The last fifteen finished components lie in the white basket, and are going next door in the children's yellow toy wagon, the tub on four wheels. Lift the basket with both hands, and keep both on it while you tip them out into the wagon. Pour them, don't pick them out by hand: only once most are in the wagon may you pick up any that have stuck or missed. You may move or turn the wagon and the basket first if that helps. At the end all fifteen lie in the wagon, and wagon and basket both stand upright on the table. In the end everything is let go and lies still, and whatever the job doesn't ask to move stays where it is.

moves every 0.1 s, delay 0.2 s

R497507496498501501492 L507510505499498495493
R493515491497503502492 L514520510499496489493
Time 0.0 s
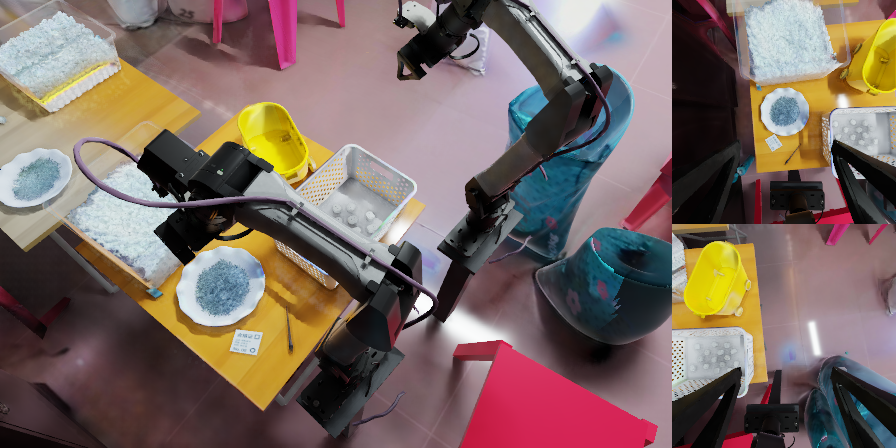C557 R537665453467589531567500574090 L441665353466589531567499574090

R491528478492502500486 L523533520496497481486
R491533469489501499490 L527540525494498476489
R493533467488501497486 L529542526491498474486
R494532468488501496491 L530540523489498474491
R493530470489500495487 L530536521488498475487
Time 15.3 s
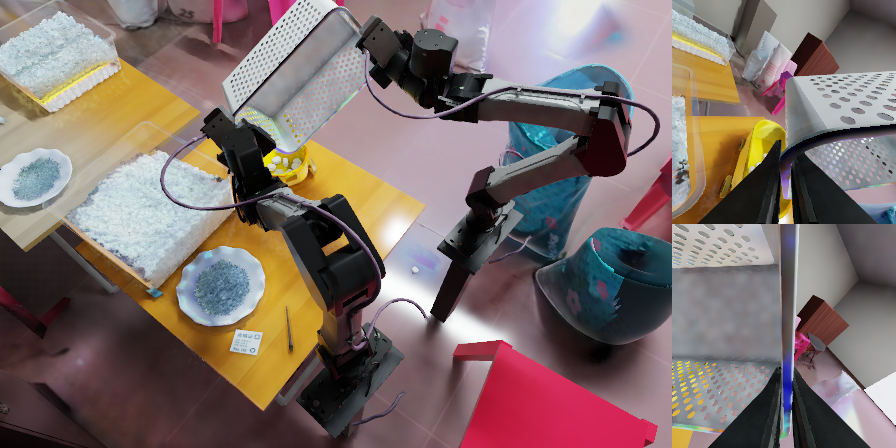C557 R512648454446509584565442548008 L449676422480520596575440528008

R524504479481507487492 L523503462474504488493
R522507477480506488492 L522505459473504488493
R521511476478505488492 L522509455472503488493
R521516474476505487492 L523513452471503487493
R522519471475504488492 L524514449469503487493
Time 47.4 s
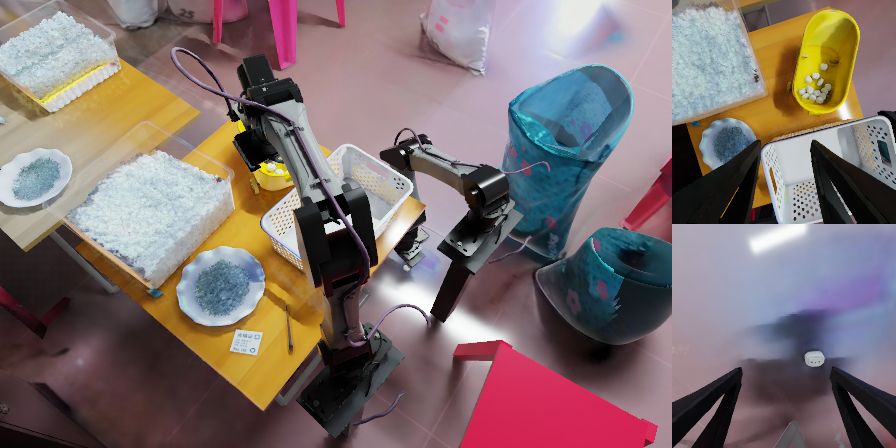C557 R551857443498600502566503425088 L458681405476591534581500559049

R503514488497501500500
R505511487496501499500
R504507489497501500500
R503504491
R502503493
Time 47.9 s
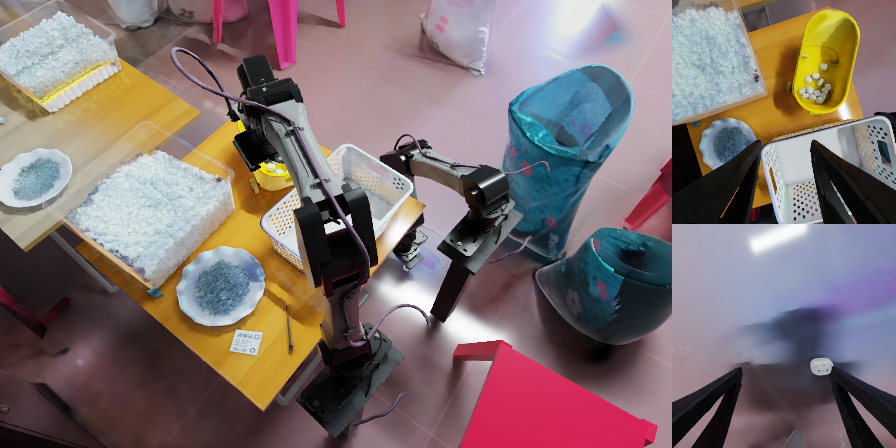C557 R550861443498600502566503425088 L458681405476591534581500559049

R502503493
R502503493
R501503493
R501502495
R500501498
hold
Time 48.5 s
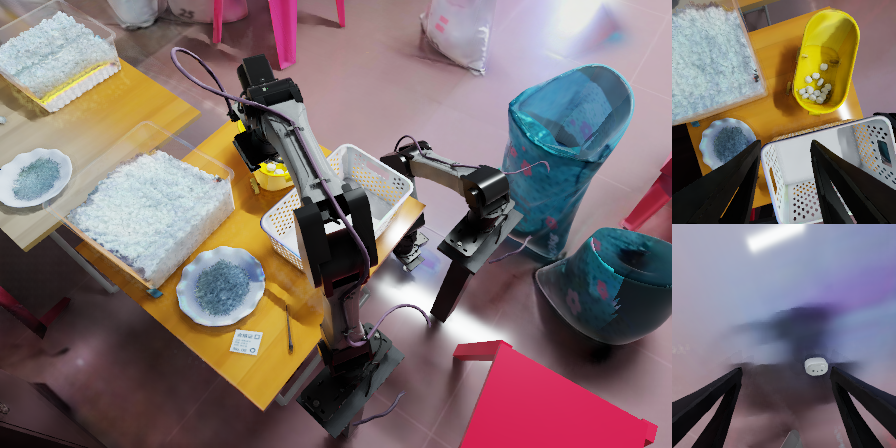C557 R551861441498600501566502424088 L458681405476591534581500559049

hold
R501501498
R501501498
R501501498
R501501498
R501501498
R501501499
R501501498
R501501498499499499490
R502501498499499499490
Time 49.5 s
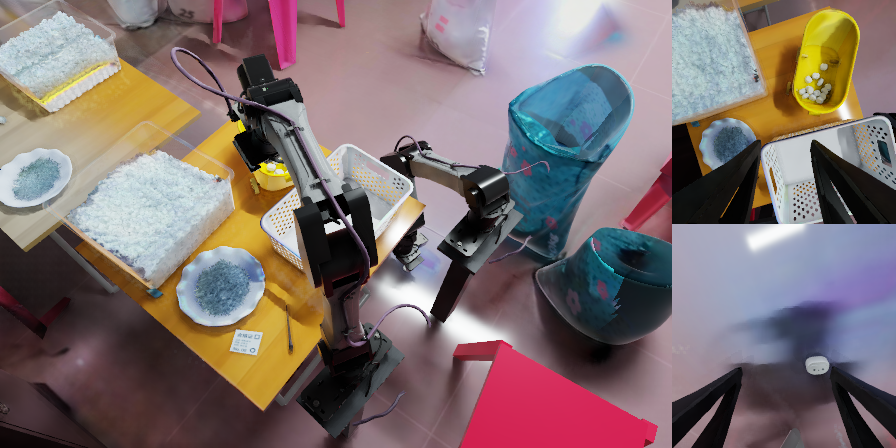C557 R550861442497600501565503424088 L458681405476591534581500559049

R502501498499499499494
R503501496
R503501496
R503501497
R502501497500500499487
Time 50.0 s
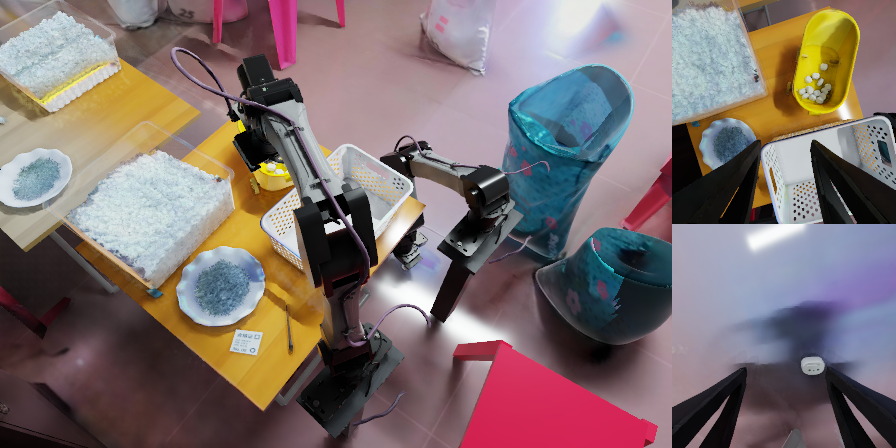C557 R550861442497600501565502424079 L458681405476591534581500559049

R502501498500500500487
R502501498500500500493
R502501498
R502501498
R502501498
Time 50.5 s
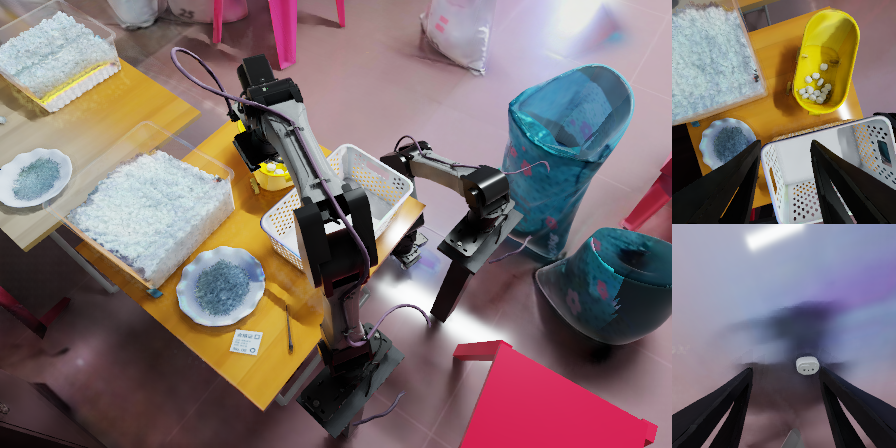C557 R550861442497600500565502424066 L458681405476591534581500559049

R502501498500500500485
R502501498500500500485
R501501498500500500492
hold
hold
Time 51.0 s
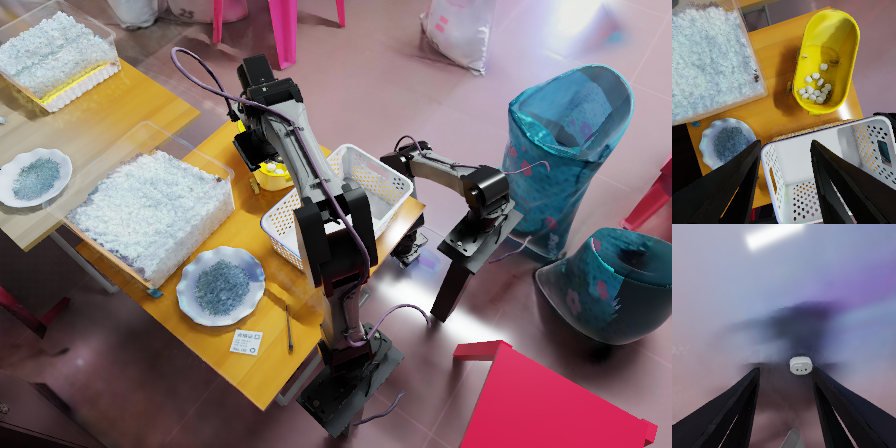C557 R551861441498600500566502424052 L458681405476591534581500559049

hold
R501501499500500500485
R501501499500500500485
R501501498500500500492
R501501498
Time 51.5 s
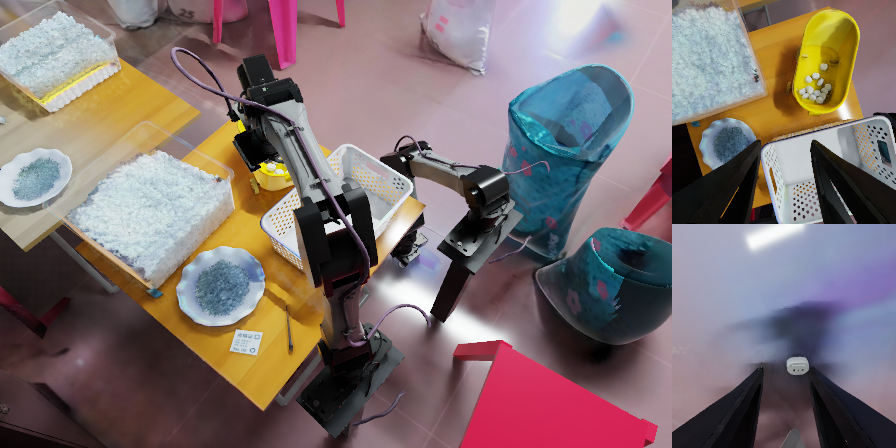C557 R550861442497600501566502424037 L458681405476591534581500559049

R502501498
R502501498
R502501498499500499488
R501501498499500499488
R501501498499500499494
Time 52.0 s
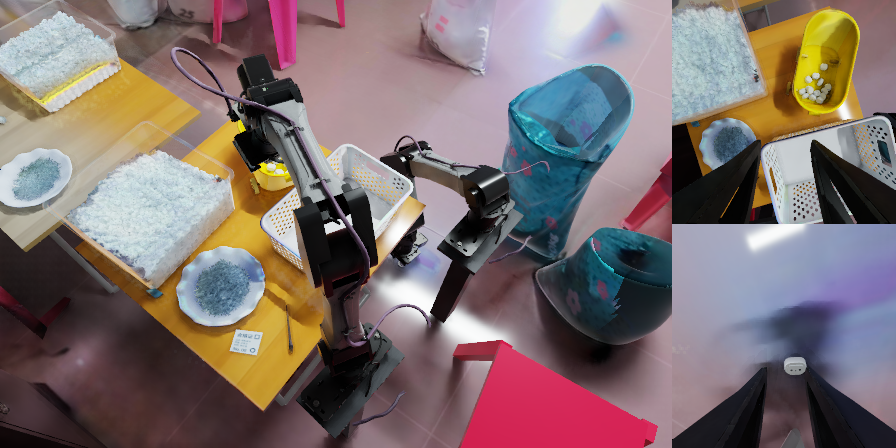C557 R550861442497600501566502425032 L458681405476591534581500559049

R502501498
R502501498
R502501498
R502501498
R502501498
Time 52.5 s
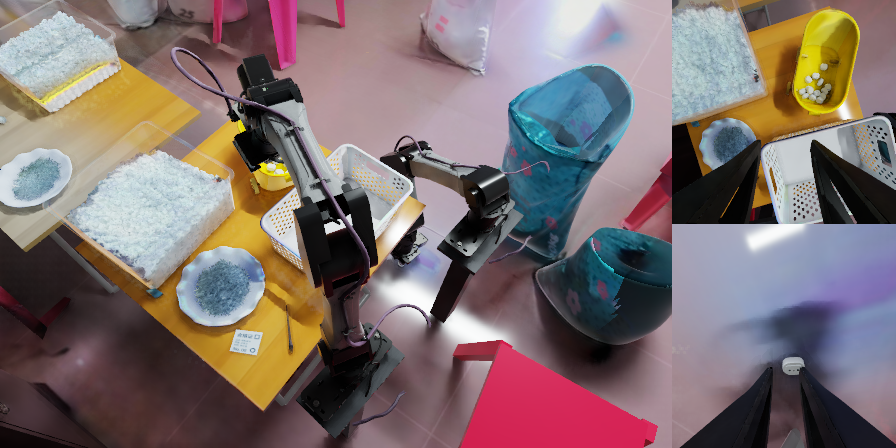C557 R550861442497600500566502425026 L458681405476591534581500559049

R502501498
R502500498
R502500498
R502501498
R501500498
R501500498
R502500498
R502500498
R502500498
R501500498
hold
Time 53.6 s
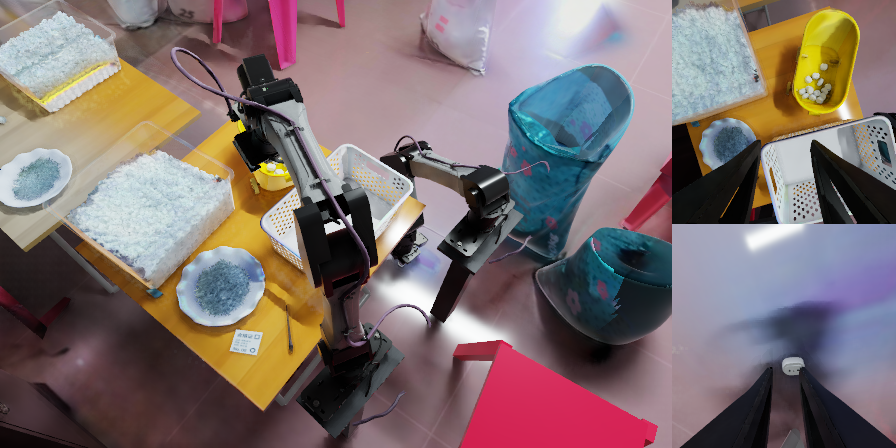C557 R551861442498600500566501425026 L458681405476591534581500559049

hold
hold
hold
R500500500500500501540
R499500500501500501540
R497501503501499500540
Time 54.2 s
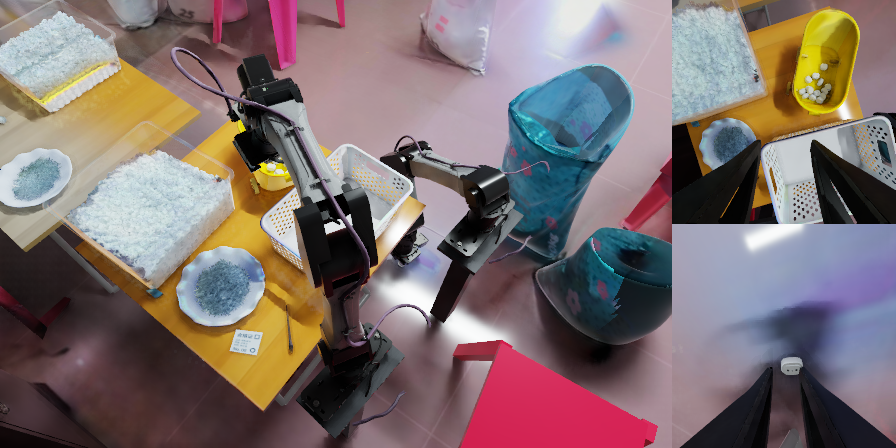C557 R551861441498600500566501425044 L458681405476591534581500559049

R494501506501499500524
R492502509501499500515
R491502509500498500500
R492502507
R494502506499498499500
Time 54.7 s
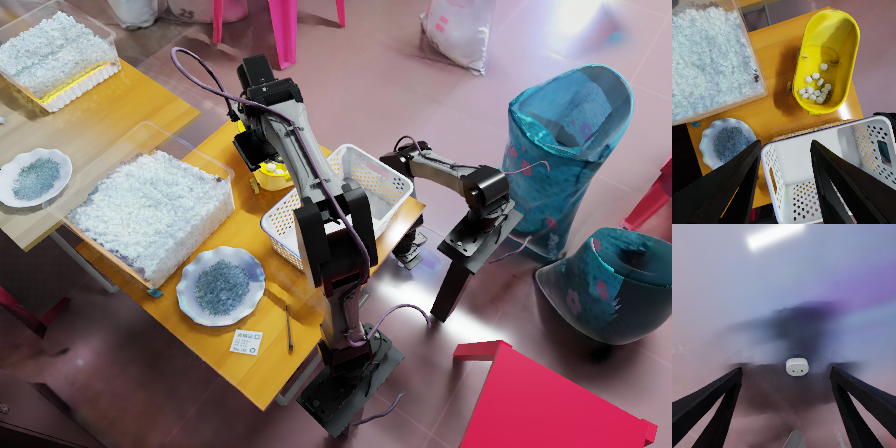C557 R549862443498600501566502425088 L458681405476591534581500559049

R495502503
R497502502
R498501499
R500501498
hold
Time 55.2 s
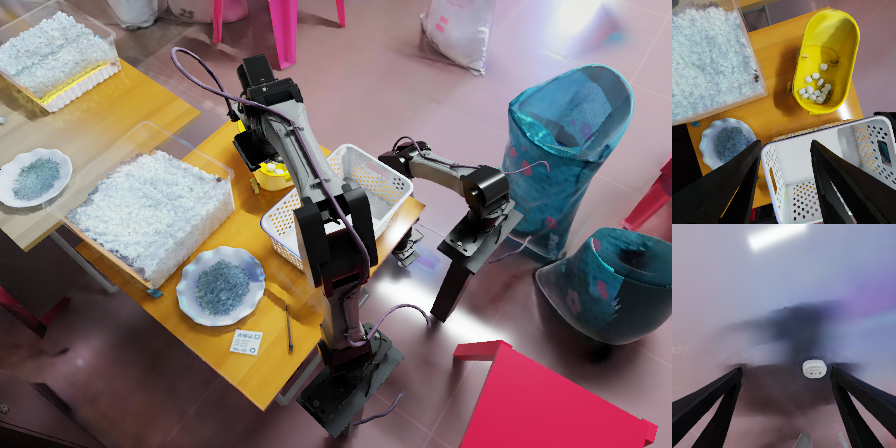C557 R547862446498600501567502425088 L458681405476591534581500559049

hold
hold
hold
hold
hold
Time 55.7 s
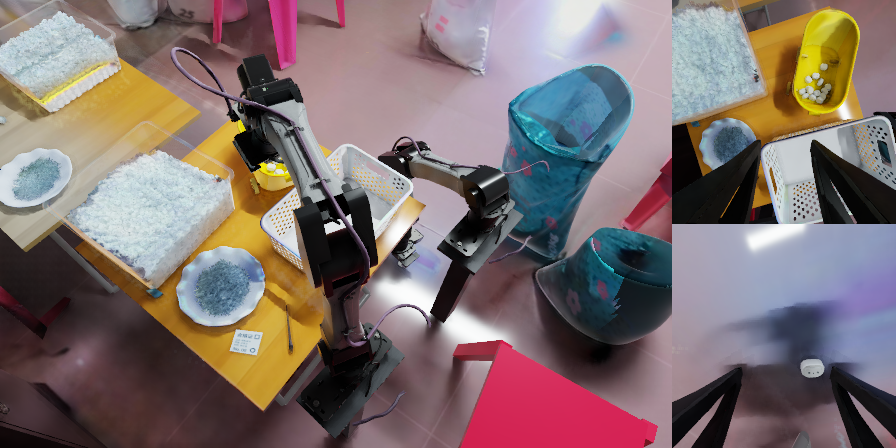C557 R547862445499600500567501426088 L458681405476591534581500559049

hold
hold
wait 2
R501501499500499500460
R501501499500499500460
R501501499500500500460
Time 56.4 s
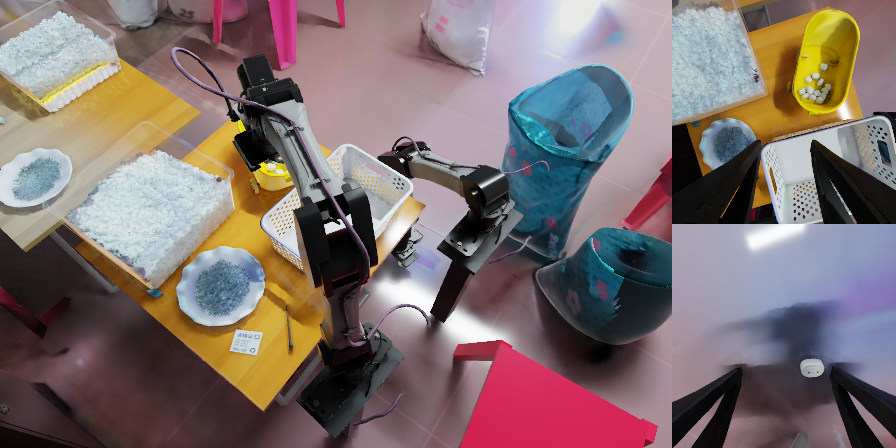C557 R547862445499600500567501426071 L458681405476591534581500559049

R501501499500500500474
R501501499500500500484
hold
hold
hold
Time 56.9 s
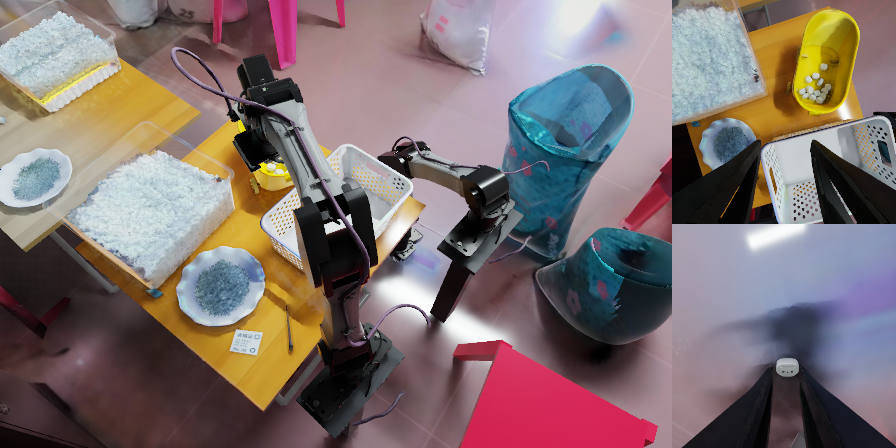C557 R547862445499600500568501427025 L458681405476591534581500559049

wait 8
R501501498
R501501498
R501501498
hold
R501501498
R501501498
R501501498500500499495
R501501498500500499495
R501501498
R501501498
R501501497
R501501498
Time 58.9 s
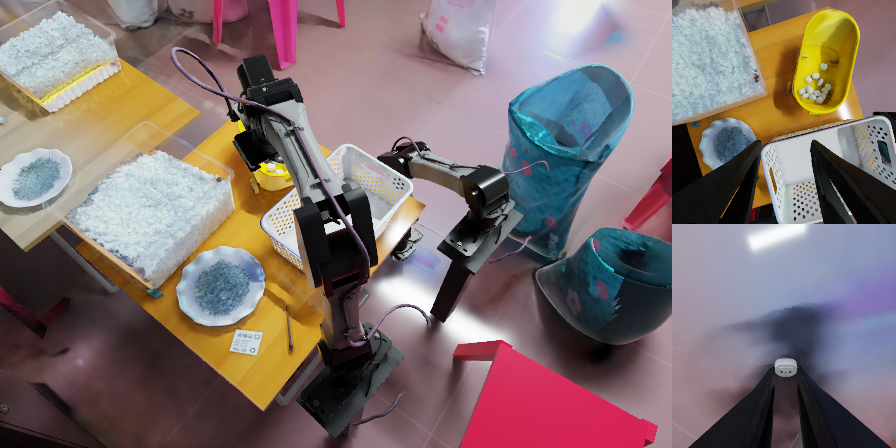C557 R547862445499600501568501427021 L458681405476591534581500559049

R501501497499501500495
R502501498499501500495
R502501498499501500495
R502501497499500500508
R502501497
R502497497
R502493497
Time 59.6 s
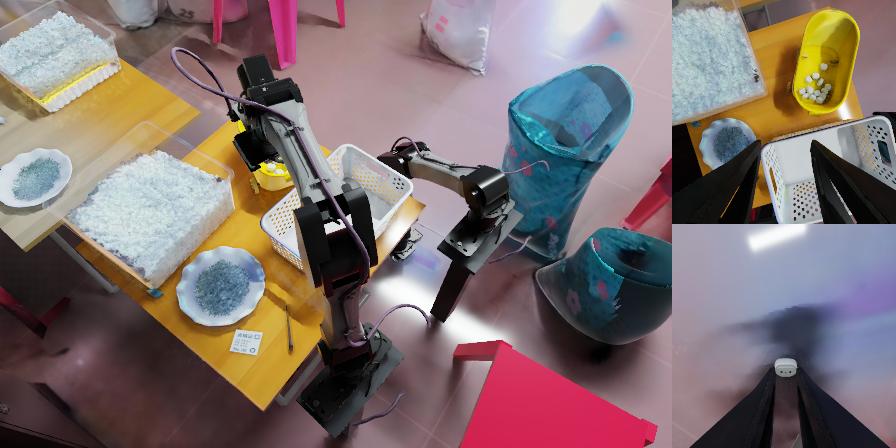C557 R547862445499600501568501427020 L458681405476591534581500559049

R500486501
R499479504
R491474517502500502500
R480469534506500505500
R469471549509500507500
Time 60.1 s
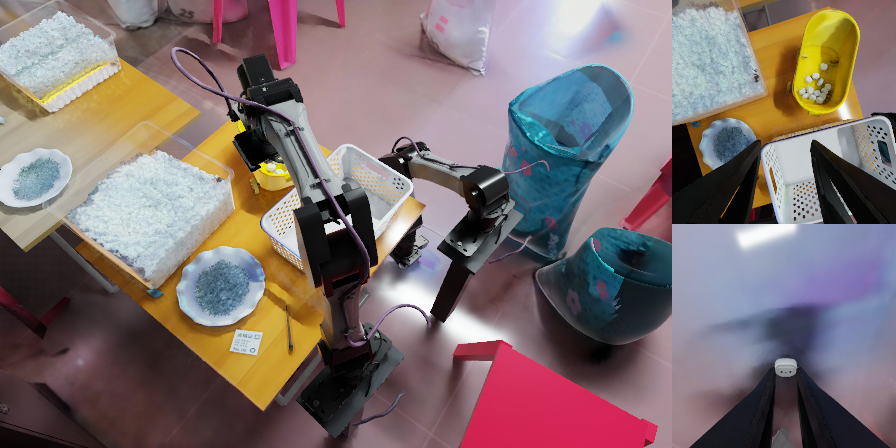C557 R555861434505600492568491427020 L458681405476591534581500559049

R461473561512500509500
R454475570514499510500
R452476573514499510500
R454475571513499510500
R454475570513499509500
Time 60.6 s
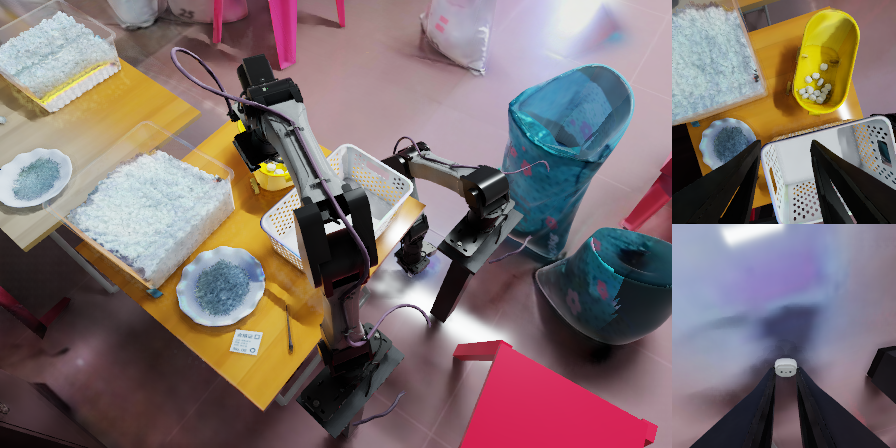C557 R559860429507599489567487427020 L458681405476591534581500559049

R454475570513500509500
R454476568513500509500
R457478564512500509500
R463481555510500507500
R472484542508500506500
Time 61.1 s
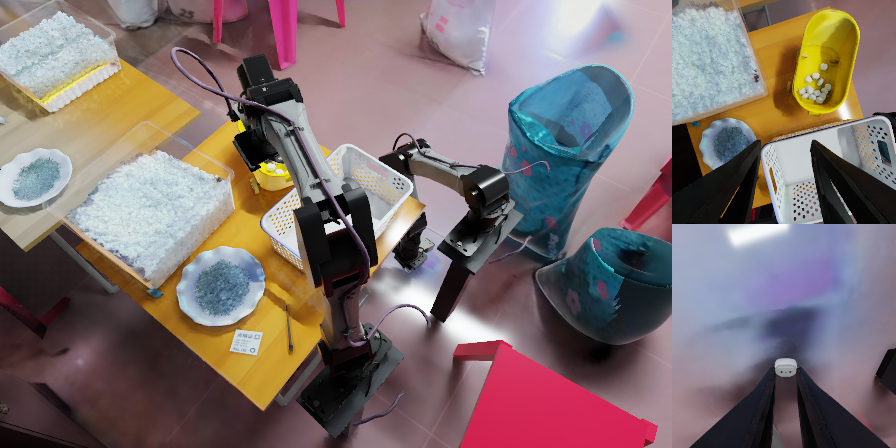C557 R554858436504600494568493427020 L458681405476591534581500559049

R480488530505500504500
R487492519503500503500
R493496510
R497498504
hold
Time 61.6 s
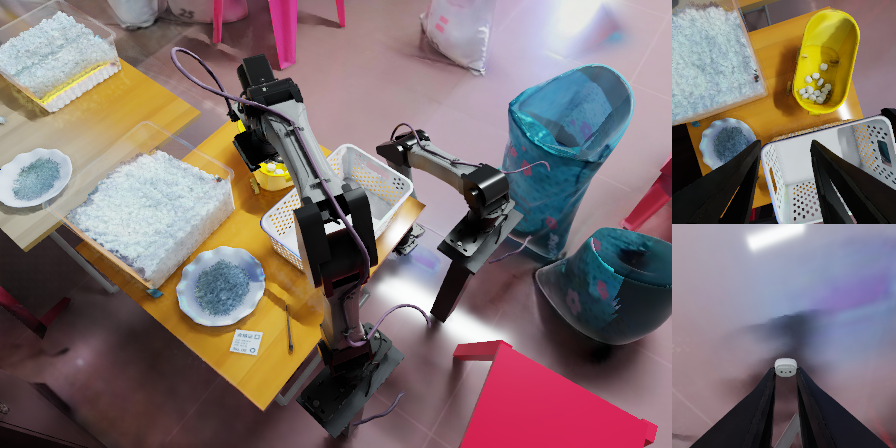C557 R547854446499600500568501427020 L458681405476591534581500559049

hold
R499490505501495500500
R498481510503491501500
R499466514503486502500
R498457520504484502500
R499446521503480502500
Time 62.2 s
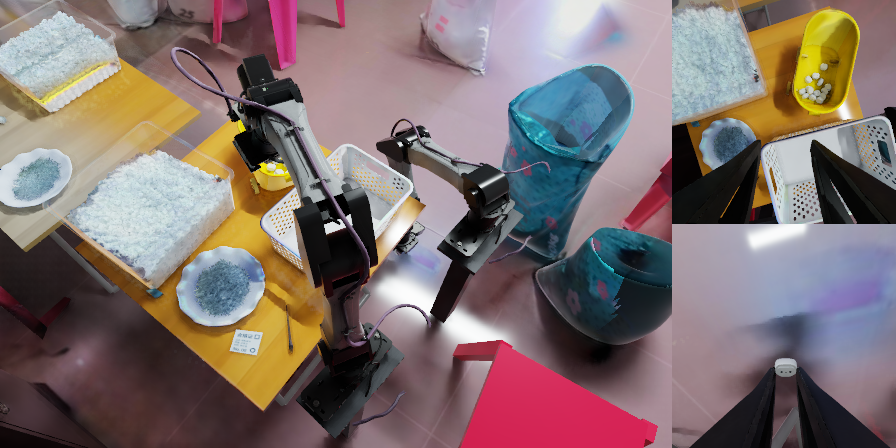C557 R548849446499600499572500431020 L458681405476591534581500559049

R500439520503478502500
R501435519503476501500
R501435518502476501500
R501436517502476501500
R501436514501476500500
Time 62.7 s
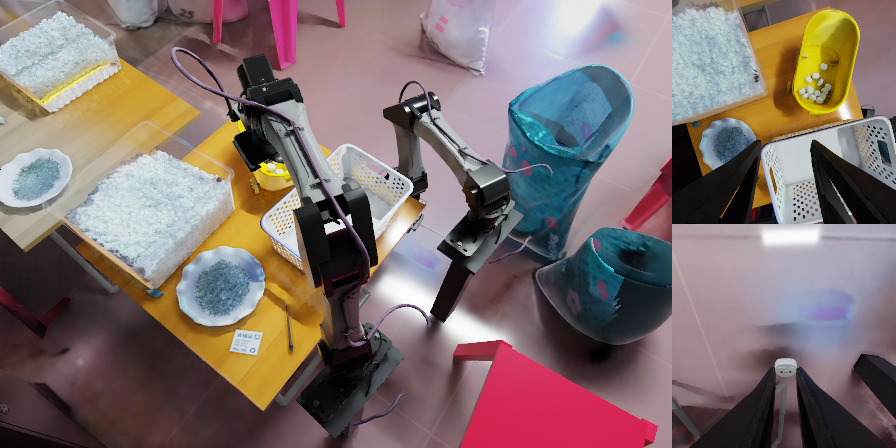C557 R549823453497600501586503450020 L458681405476591534581500559049

R502436511500476499500
R501436509499476499500
R501436508499476498500
R502436506499476498500
R502435505499476498500
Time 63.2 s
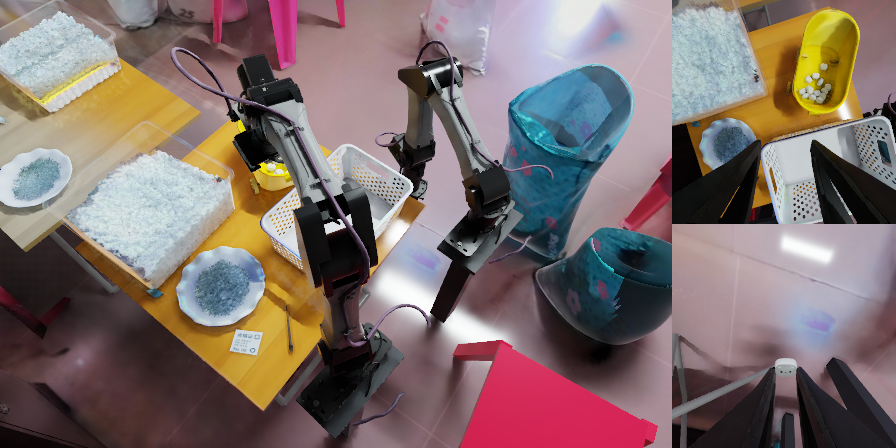C557 R549795461496600504597505475020 L458681405476591534581500559049

R503435504498477497500
R502436502498477497500
R502436500497477496500
R500436499497477496500
R498435502498477496500
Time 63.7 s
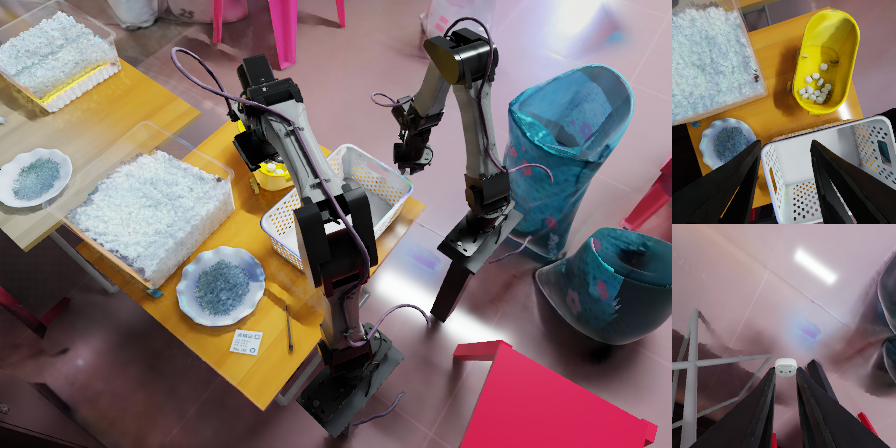C557 R547767467494600507600506503020 L458681405476591534581500559049

R494433504500476497500
R491433503500475497500
R488433501501474498500
R484434500502473499500
R478434497503472499500
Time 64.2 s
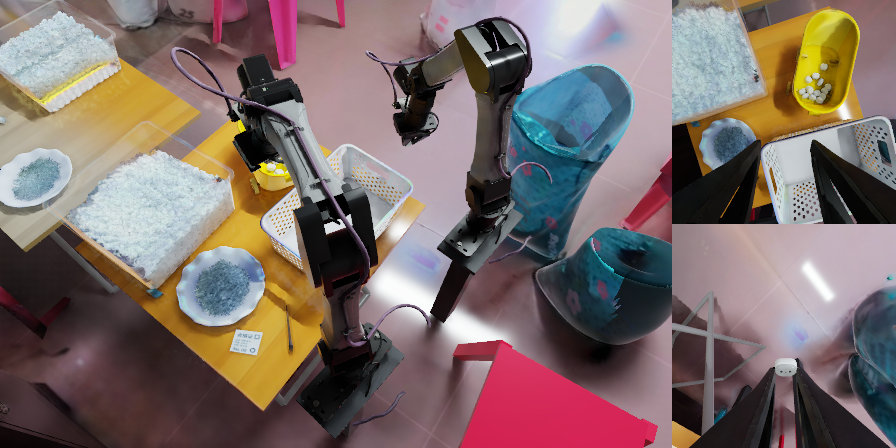C557 R545739472493599510595504530020 L458681405476591534581500559049

R474435497504471500500
R465438495505471500500
R460441494506471501500
R450449489507471501500
R444455487508472502500
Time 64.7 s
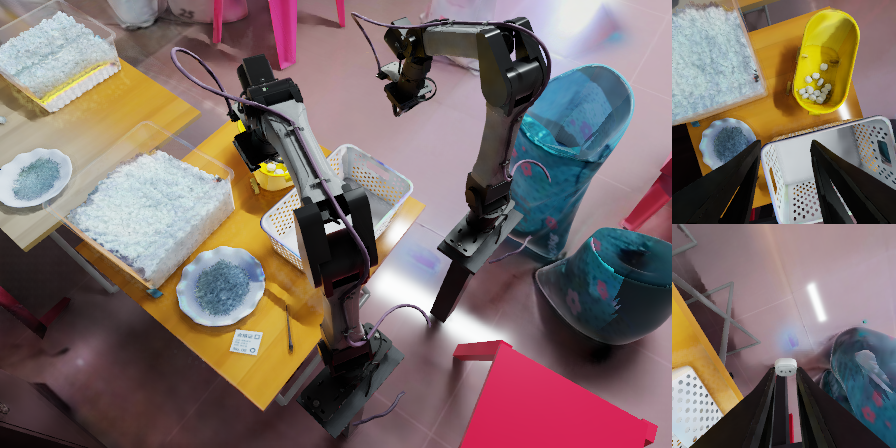C557 R534713473489598515579500561020 L458681405476591534581500559049

R438464483508472502500
R435470482509474502500
R434479482509475501500
R433488481508476499500
R432496481508477498500
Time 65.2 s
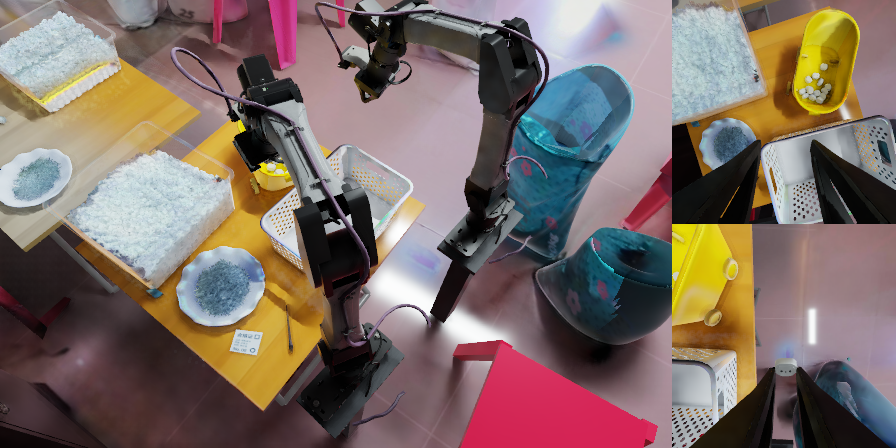C557 R510697465478596519551495586020 L458681405476591534581500559049

R432498481509478497500
R428501482511477498500
R424503483512477500500
R425515486512478500500
R426524488511479500500
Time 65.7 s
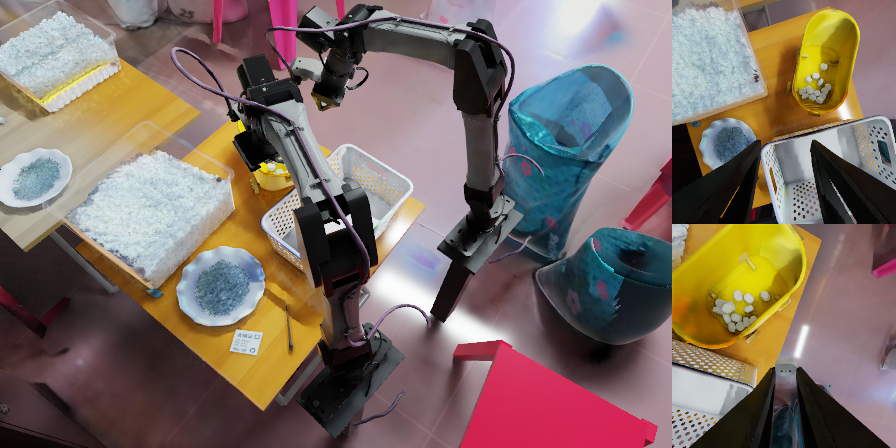C557 R483695454473594520521485597020 L458681405476591534581500559049

R437532495509484501500
R446535499507489502500
R463530502505494502500
R471523504504497502500
R478512503503498503500
